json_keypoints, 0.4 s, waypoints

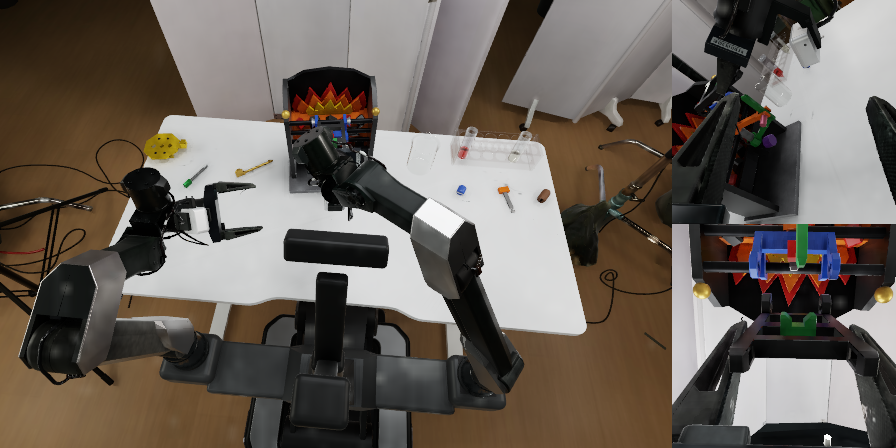R 380 32 278, 88 11 -46, -13 99 0, 60. L 214 172 285, 27 -96 -6, -75 -17 -64, 76. Camera -163 -15 902, 50 3 -87, 8 -100 1
{"right": {"points": [273.6, 18.8, 332.9, 384.7, -7.1, 278.3, 374.4, 72.1, 278.2]}, "left": {"points": [181.6, 287.6, 292.6, 177.9, 164.3, 254.5, 249.6, 180.3, 315.7]}}

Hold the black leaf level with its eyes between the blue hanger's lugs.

{"right": {"points": [277.7, 15.9, 327.6, 386.2, 10.9, 273.0, 381.1, 49.7, 273.2]}, "left": {"points": [181.6, 287.5, 292.6, 177.9, 164.1, 254.5, 249.7, 180.2, 315.8]}}
